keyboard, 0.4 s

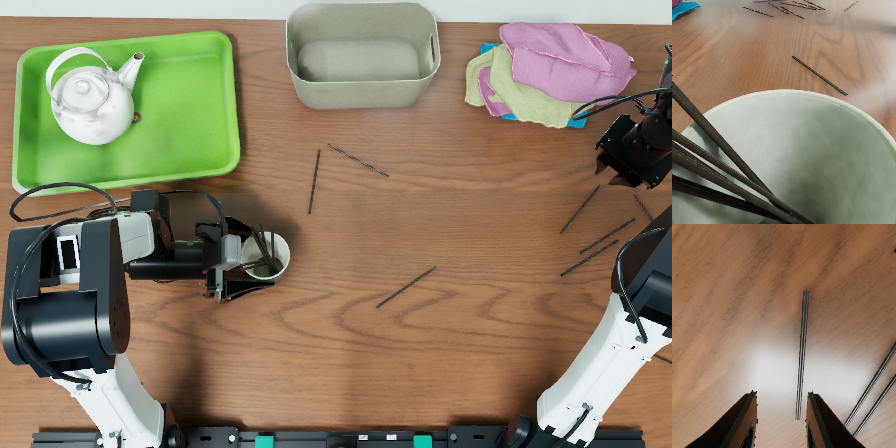R 459 816 372, -2 100 2, 74 2 -67, 21. L -81 840 230, 97 23 7, 7 0 -100, 66. Camera 904, 3 94 33, 100 -3 0

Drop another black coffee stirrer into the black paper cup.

L> x1
